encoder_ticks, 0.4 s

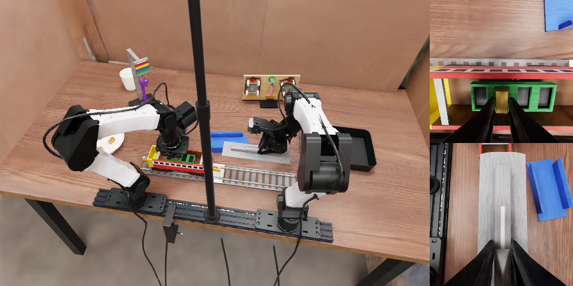R joints 8 70 55 -72 -30 -83, 187 -141 153, 1 49 -87, 100 1 1, 18. L joints -39 63 40 -57 -8 -39, 163 150 86, 21 0 -98, 2 -100 1, 14. Camera -472 -96 919, 65 11 -75, 17 -99 0
2144,2848,2670,1231,1708,1109,18,1602,2770,2498,1405,1961,1606,14

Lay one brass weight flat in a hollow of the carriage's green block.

2144,2848,2670,1231,1708,1109,14,1600,2770,2498,1405,1959,1606,27
